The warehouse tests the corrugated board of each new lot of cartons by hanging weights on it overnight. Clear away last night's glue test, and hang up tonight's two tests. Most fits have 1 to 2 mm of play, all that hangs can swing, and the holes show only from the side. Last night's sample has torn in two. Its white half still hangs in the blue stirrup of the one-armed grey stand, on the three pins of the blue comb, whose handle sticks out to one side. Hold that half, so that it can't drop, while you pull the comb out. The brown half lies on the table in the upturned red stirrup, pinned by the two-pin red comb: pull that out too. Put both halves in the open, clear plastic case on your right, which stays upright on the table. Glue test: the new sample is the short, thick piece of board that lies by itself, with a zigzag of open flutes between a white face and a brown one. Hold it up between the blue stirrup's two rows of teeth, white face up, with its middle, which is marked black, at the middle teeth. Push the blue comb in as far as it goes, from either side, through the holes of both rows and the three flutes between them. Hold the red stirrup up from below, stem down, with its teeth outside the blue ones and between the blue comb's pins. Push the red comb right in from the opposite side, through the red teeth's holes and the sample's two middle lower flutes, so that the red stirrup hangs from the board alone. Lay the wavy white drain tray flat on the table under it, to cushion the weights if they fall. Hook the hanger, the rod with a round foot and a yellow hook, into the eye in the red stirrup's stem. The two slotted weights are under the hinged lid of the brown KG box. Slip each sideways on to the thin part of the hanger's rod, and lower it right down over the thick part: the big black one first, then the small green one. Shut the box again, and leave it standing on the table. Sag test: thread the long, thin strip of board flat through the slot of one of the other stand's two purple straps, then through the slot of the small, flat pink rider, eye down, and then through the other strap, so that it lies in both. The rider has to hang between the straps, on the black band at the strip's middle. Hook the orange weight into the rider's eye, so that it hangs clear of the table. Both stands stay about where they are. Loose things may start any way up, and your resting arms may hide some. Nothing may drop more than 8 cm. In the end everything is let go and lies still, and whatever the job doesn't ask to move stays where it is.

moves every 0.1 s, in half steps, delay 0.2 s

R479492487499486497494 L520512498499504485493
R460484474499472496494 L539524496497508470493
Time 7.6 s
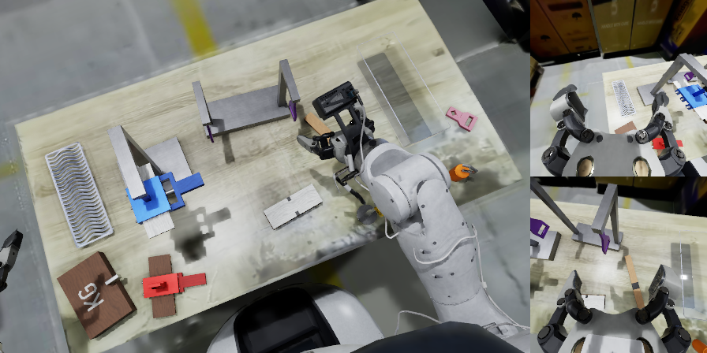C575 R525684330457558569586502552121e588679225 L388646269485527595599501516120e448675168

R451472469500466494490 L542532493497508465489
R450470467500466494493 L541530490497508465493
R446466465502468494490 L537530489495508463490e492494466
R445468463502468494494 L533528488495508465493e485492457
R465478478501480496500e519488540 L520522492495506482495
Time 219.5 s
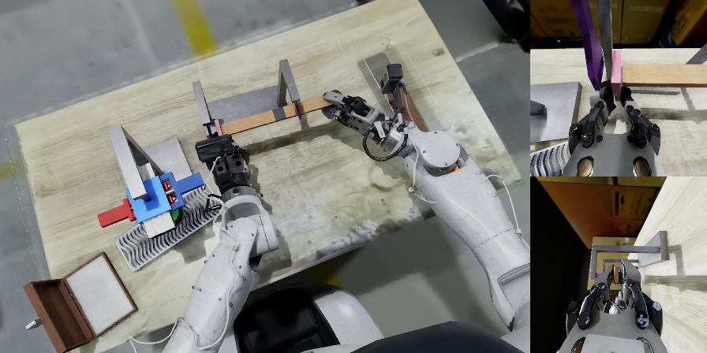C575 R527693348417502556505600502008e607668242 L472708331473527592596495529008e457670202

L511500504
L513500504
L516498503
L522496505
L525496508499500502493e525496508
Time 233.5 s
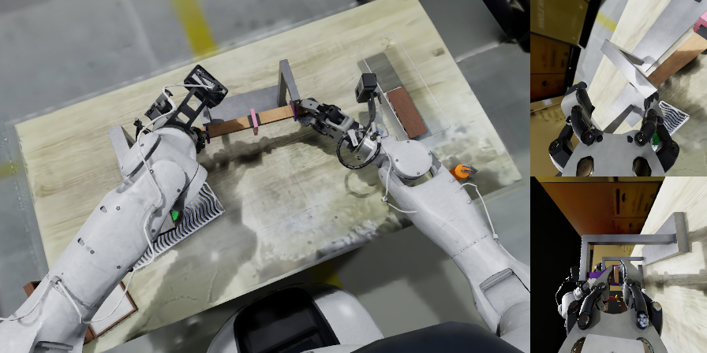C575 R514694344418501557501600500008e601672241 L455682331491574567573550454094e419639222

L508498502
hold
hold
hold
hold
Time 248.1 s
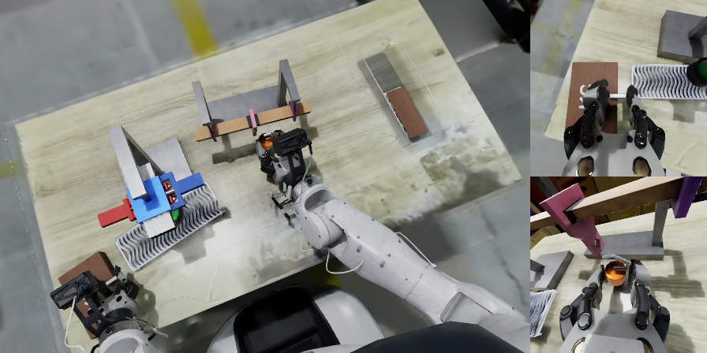C575 R495715334447522582584526547041e587678233 L414713254455561566581497558031e426657137

R496492518 L501506503499500504490e532518498
R494492517 L502506501e540520494
R496492511 L500504500
R500492506
R501494504
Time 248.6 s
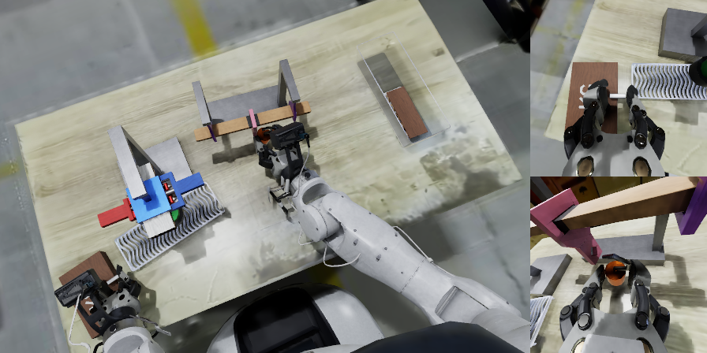C575 R494715337447522582584526547041e585678235 L415714255454560565581499558031e430659137

R501494504
R501492504
R499492504
R499492504
R499492504
R501492504
R501492504
R499492504
R499492504
R499494504
R499494502
R499494502
R496492501 L501502498497500501520
R491492501 L501502498497500501520
R487490500 L501502498500500500517
R487490500501498503490 L500498500e532510492
R487492500 L513480481e538500473
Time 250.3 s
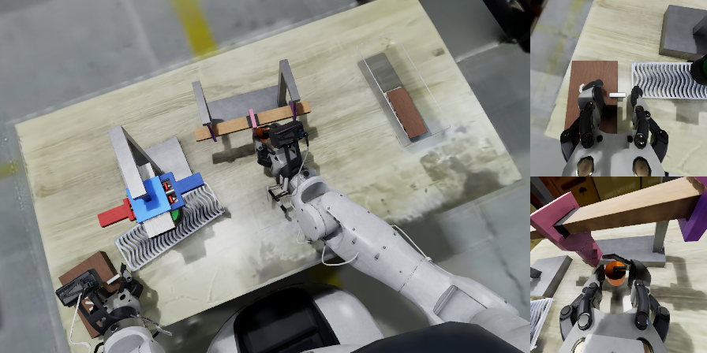C575 R493715337447521582584526547041e585678236 L415715255454561565581500558049e431659136

R489492501 L523464463
R491492501 L526460464
R496494501 L519464473e530486468
R497496501 L516468478e539492471
L513472481
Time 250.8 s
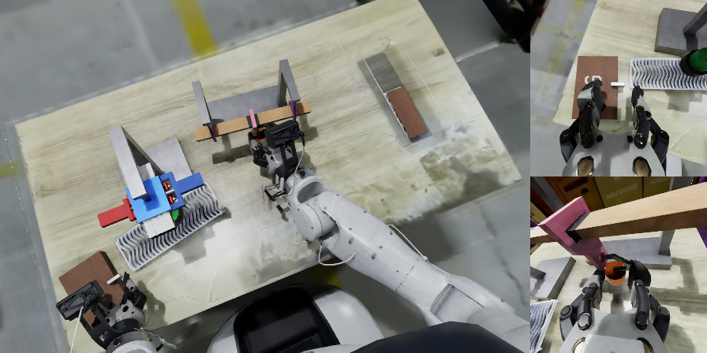C575 R491714337446521582583527548041e583679236 L419708249454560565582500558049e436657130

L509476486
L506480489e530498485
L505484491e539500485
L505486491
L504486493
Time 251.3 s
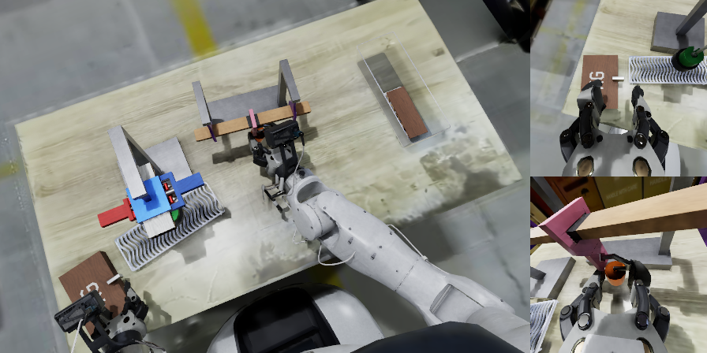C575 R491714337446521582584527548041e583679236 L422703245454561565581500558049e443655126

L504484493
L504486493e530498491
L501490496e529502495
L501496498
hold
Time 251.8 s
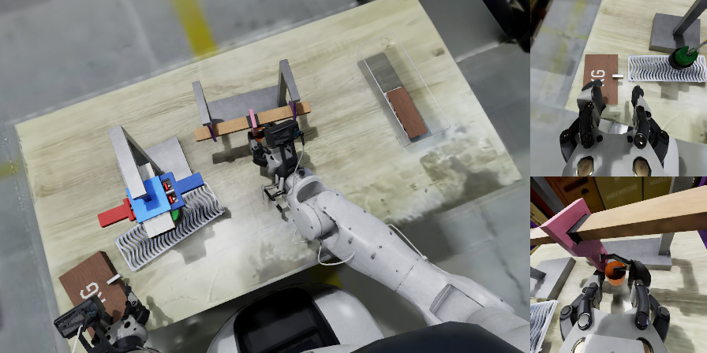C575 R491714337446521582583527548041e583679236 L423701243454561565581500558049e447655124

L499496502
L499496502
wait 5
R495502496
R491504495
R487504494
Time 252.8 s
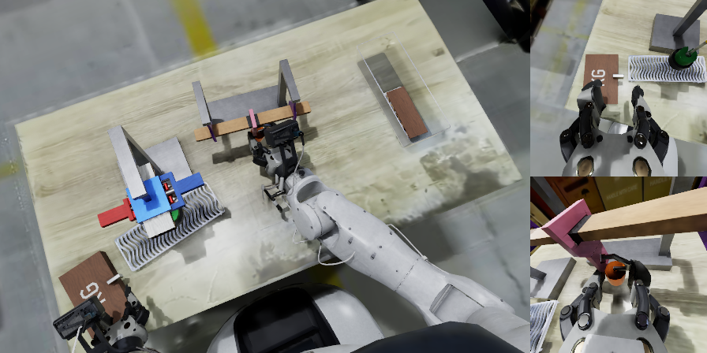C575 R491713337446521582583527548041e583679236 L423700244454560565581500558049e448655123

R489504496
R490504499501502496490
R494504500503502491490
R498504499503500484490
R502504501505498478490
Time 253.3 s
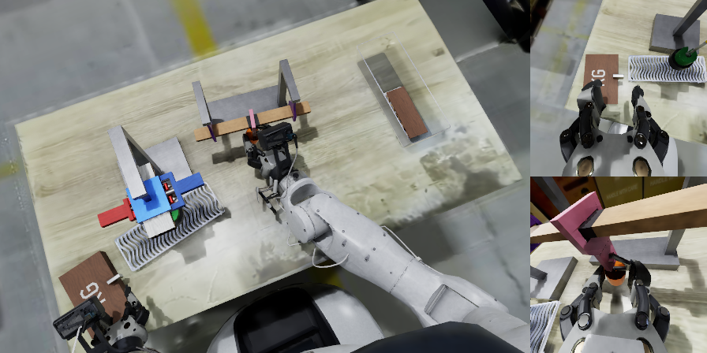C575 R488714336448521582585524548041e581679237 L423700244454560565581500558049e448655123

R506500502507498477490
R506500502507500477490
R504502501504500480490
R502502501503500484490
R503500503503500491490
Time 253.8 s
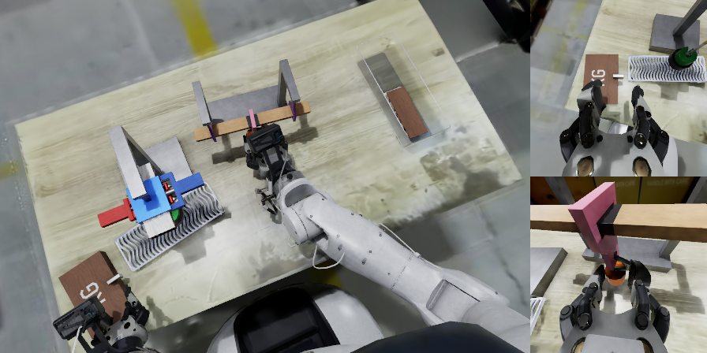C575 R488715336452528583587505549041e582678239 L423700244454560565581500558049e448655123

hold
hold
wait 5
R501500498500500500523
R501500498500500500523
R501500498500500500520
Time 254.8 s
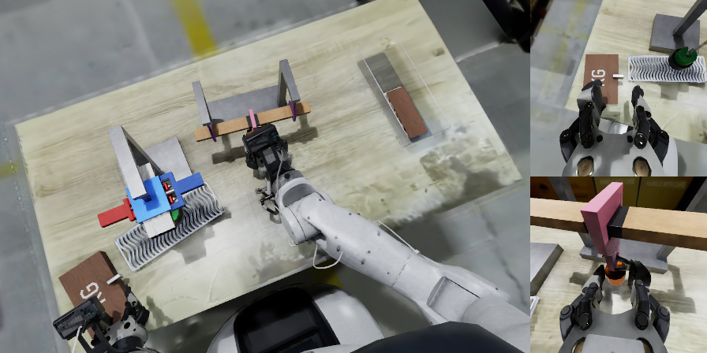C575 R489715336453529584587501549042e582678241 L423700244454560565581500558049e448655123

R503504499498500499505
R515496473
R530488449
R524496451
R525492449
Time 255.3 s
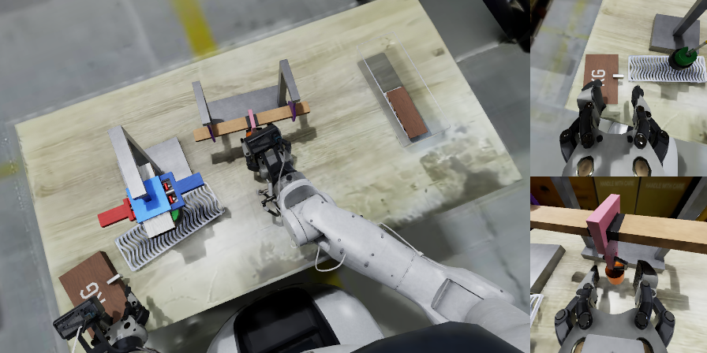C575 R491712332453528584587501549063e586677238 L423700244454560565581500558049e448655123

R531482445
R526484445e537494459
R531470437e545490454
R543452426
R527468450
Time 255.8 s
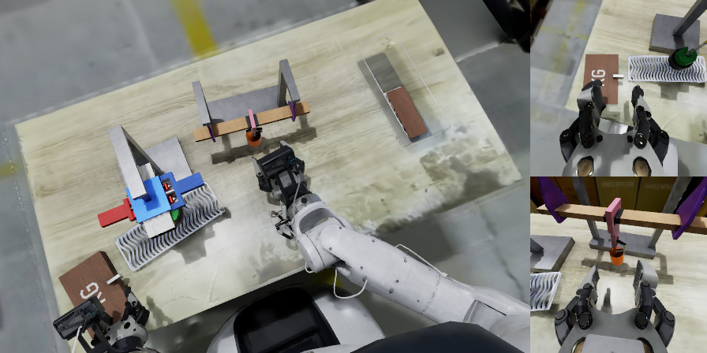C575 R498706320453528584587500549063e596676231 L423700244454560565581500558049e448655123

R509494480
R503506497
R503506499
R503506499
R503506499
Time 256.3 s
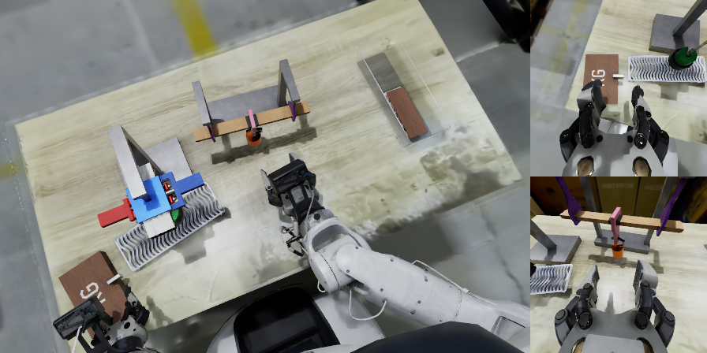C575 R501701313453528584587501549063e602674227 L423700244454560565581500558049e448655123

R503506499
R503504499
hold
hold
hold
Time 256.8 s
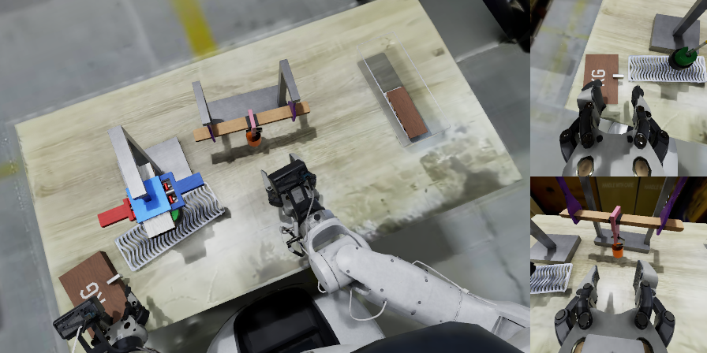C575 R502702313453528583587501549063e602674226 L423700244454560565581500558049e448655123

hold
hold
hold
hold
hold
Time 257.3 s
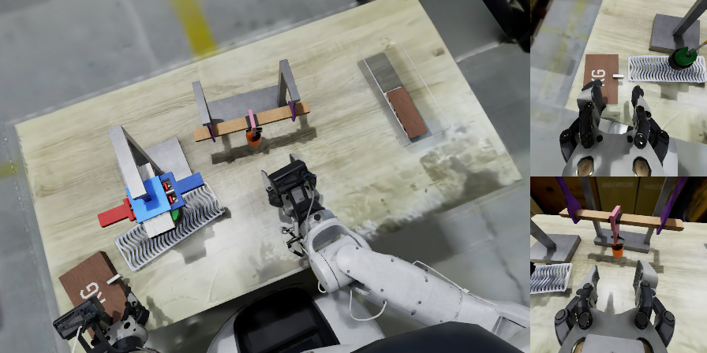C575 R502702313453529583587501549063e602674226 L423700244454560565581500558049e448655123

done
